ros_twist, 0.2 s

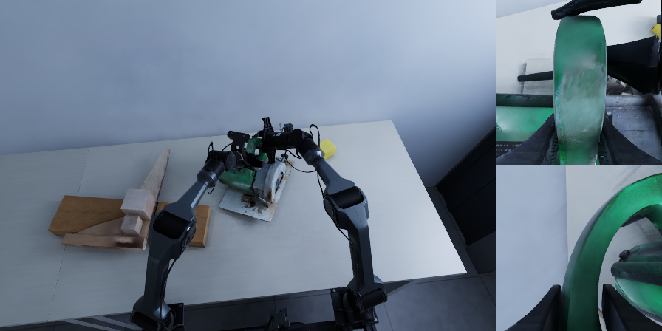R 564 -49 170, 52 58 -62, -74 -6 -67, 32. L 496 -15 158, 50 -43 -75, -47 -86 18, 29. Camera -125 32 1053, 55 -4 -83, -9 -100 -2

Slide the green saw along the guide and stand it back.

right_twist: {linear: {x: -0.056, y: -0.009, z: 0.035}, angular: {x: 0.16, y: -0.06, z: 0.08}}
right_gripper: {position: 0.000}
left_twist: {linear: {x: -0.057, y: -0.011, z: 0.046}, angular: {x: 0.19, y: -0.03, z: 0.07}}
left_gripper: {position: 0.000}
